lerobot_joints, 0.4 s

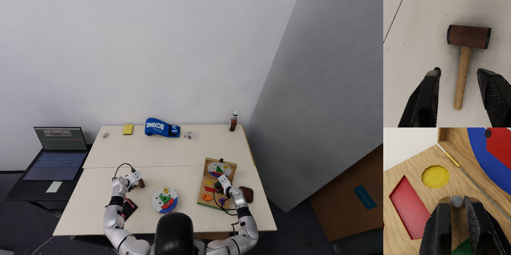R joints -35 -59 27 20 44 22 37, 370 -208 55, 63 51 -58, 63 -78 -1, 14. L joints -60 60 -46 39 -10 25 -56, 382 296 70, 43 -11 -90, -77 -56 -30, 35. Camera -62 -44 1023, 69 -2 -73, -3 -100 0
{"right_j1.pos": -35.0, "right_j2.pos": -59.5, "right_j3.pos": 26.8, "right_j4.pos": 19.7, "right_j5.pos": 44.3, "right_j6.pos": 21.8, "right_j7.pos": 36.6, "right_grip.pos": 17, "left_j1.pos": -60.1, "left_j2.pos": 59.6, "left_j3.pos": -45.7, "left_j4.pos": 39.0, "left_j5.pos": -9.7, "left_j6.pos": 24.5, "left_j7.pos": -56.3, "left_grip.pos": 43}

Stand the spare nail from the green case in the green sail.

{"right_j1.pos": -35.3, "right_j2.pos": -60.3, "right_j3.pos": 26.4, "right_j4.pos": 18.6, "right_j5.pos": 44.6, "right_j6.pos": 22.7, "right_j7.pos": 36.4, "right_grip.pos": 0, "left_j1.pos": -60.1, "left_j2.pos": 59.6, "left_j3.pos": -45.7, "left_j4.pos": 39.0, "left_j5.pos": -9.7, "left_j6.pos": 24.5, "left_j7.pos": -56.3, "left_grip.pos": 44}
